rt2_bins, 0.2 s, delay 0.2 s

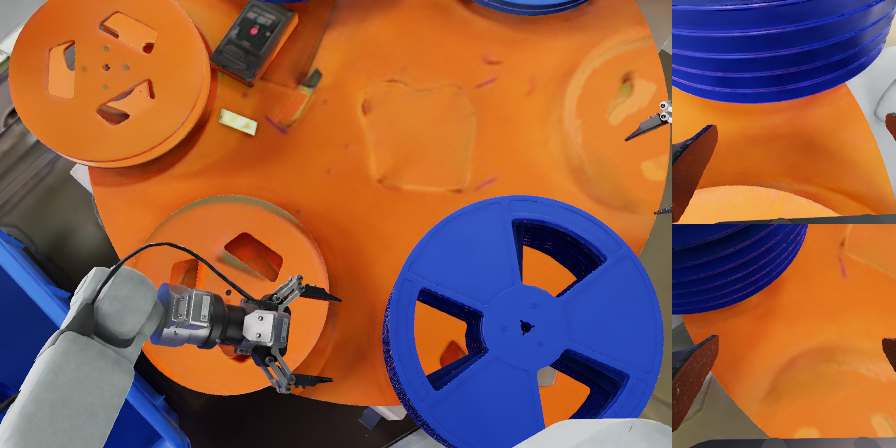R 263 -440 145, 16 60 -79, 98 -16 8, 100. L 269 1 76, -48 -72 -50, -83 56 0, 100. Camera 178 54 1206, 20 -11 -97, -48 -88 0

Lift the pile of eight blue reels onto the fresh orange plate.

0 86 141 111 143 127 105 0 130 122 125 128 128 128 0
